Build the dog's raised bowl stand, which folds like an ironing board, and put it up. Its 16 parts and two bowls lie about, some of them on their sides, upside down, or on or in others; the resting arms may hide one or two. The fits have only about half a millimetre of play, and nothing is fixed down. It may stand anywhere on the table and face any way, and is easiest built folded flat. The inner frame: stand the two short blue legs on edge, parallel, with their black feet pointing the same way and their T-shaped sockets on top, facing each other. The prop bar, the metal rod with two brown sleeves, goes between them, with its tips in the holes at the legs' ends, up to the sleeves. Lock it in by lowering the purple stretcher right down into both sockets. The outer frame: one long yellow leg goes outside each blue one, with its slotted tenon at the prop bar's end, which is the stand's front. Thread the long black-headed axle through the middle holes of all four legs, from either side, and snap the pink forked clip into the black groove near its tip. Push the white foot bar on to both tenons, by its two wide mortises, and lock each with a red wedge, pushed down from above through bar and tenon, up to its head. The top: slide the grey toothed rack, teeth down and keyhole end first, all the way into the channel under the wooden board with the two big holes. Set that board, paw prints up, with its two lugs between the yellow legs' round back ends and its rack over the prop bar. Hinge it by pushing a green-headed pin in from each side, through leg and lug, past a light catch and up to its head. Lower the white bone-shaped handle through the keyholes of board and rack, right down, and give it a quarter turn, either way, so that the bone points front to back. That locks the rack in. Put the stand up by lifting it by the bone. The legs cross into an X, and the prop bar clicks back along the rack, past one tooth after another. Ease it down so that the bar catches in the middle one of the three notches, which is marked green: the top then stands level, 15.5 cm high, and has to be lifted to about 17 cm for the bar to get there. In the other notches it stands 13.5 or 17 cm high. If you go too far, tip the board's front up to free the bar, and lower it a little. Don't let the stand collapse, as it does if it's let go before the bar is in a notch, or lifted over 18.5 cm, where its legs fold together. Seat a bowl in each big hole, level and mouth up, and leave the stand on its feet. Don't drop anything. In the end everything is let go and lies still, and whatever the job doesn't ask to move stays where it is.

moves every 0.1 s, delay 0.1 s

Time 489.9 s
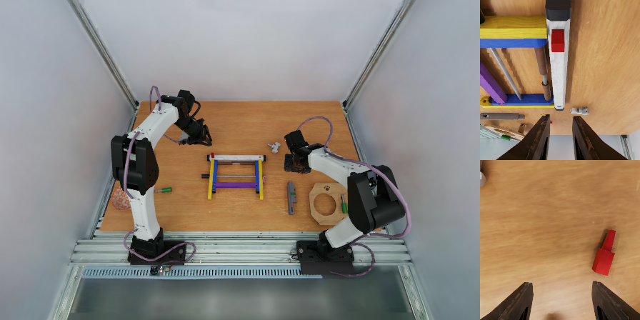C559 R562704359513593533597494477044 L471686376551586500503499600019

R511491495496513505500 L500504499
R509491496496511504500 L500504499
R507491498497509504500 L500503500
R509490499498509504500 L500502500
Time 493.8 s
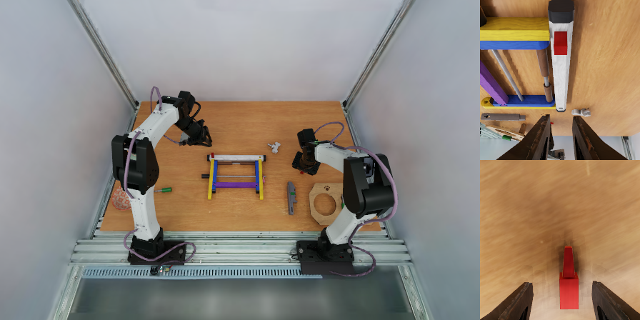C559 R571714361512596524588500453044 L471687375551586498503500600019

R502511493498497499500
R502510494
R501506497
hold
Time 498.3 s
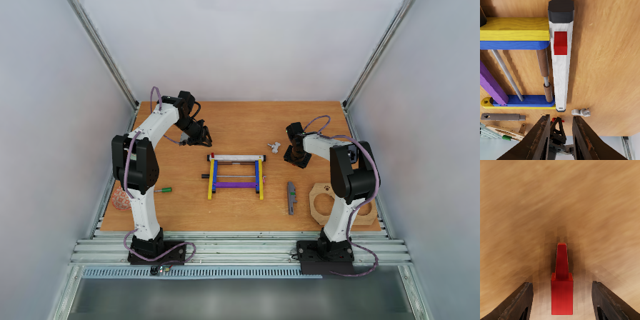C559 R564717370514597521586499449045 L471687375551586498503500600019

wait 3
R499489500
R500479500
R496471495
R493464493503500501500
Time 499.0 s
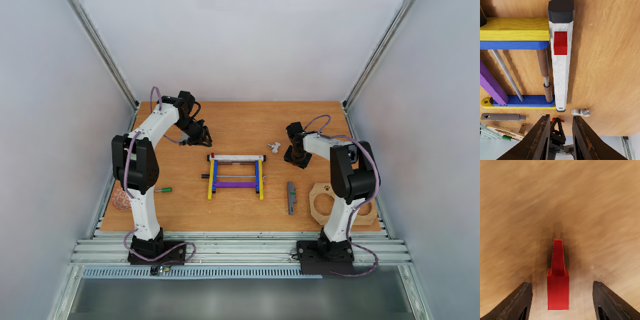C559 R565716369515597518586497449045 L471687375551586498503500600019

R491468491510500497500
R491470492518500494500
R493479491523500490500
R497487494526502489500
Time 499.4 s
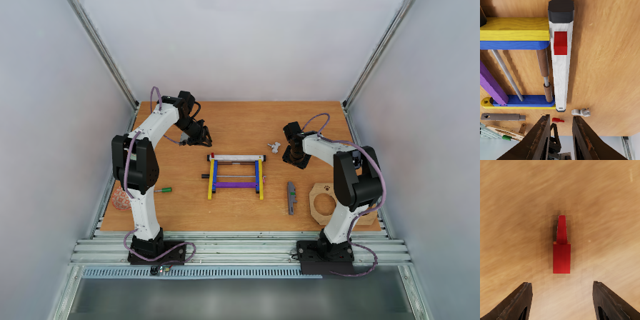C559 R561711364519595525587496451045 L471687375551586498503500600019

R498488502529503488500
R498485507532503489500
R497482510533503489500
R497480510534503490500
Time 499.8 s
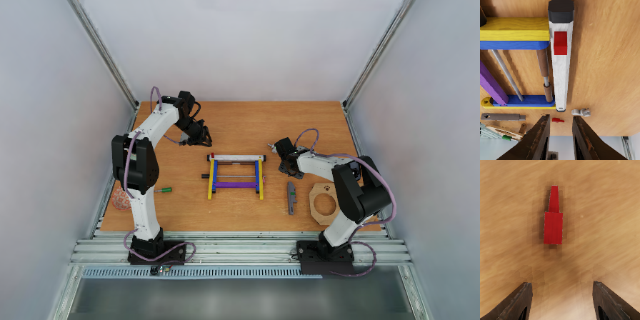C559 R560713359530586542588493452045 L471687375551586498503500600019

R497478510533504491500
R498478509532504492500
R498477510529504494500
R499478509528504494500
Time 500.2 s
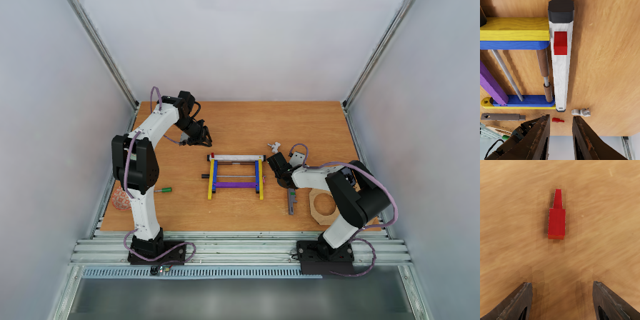C559 R559713358538571559588493452045 L471687375551586498503500600019

R499479507527504494500
R499483504525504494500
R501486504519504496500
R502487505514504498500
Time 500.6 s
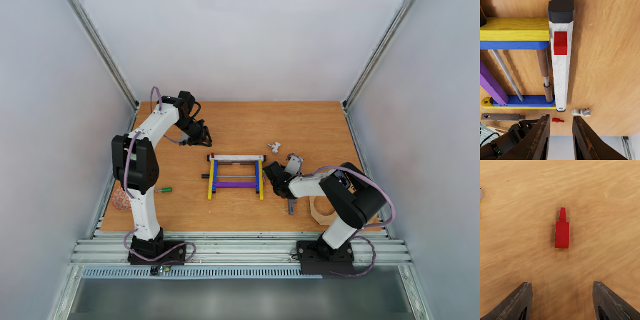C559 R557711358541558570588496452045 L471687375551586498503500600019

R503487506510504500500
R503489504508503500500
R503491502506502500500
R502492502505502500500
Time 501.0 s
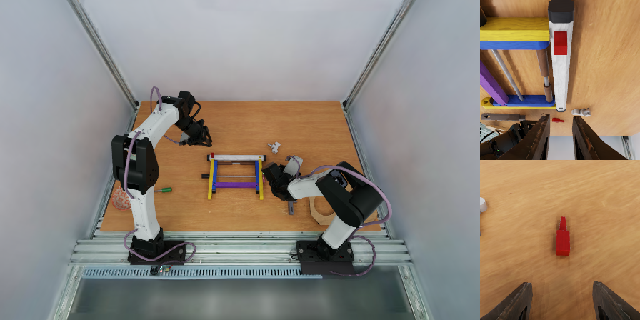C559 R558709359543553573587498450045 L471687375551586498503500600019

R502494501504501500500
R501495500503501500500
R501497500
R500497500
